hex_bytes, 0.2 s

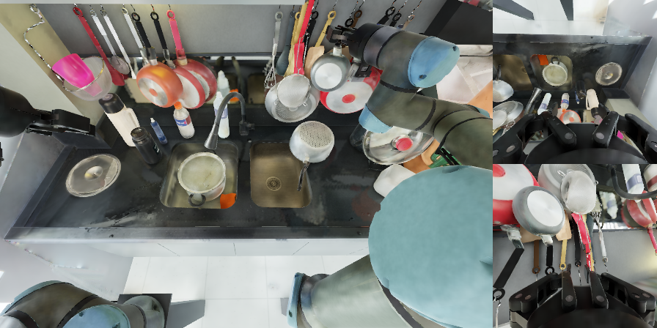R 260 256 637, -28 20 94, -96 -13 -26, 31. L -373 322 294, -1 87 50, -100 0 -2, 87. Camera 758, 1 83 55, 100 -2 0

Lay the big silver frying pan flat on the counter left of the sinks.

8048038457EE7F580DA2980080080080080080000E
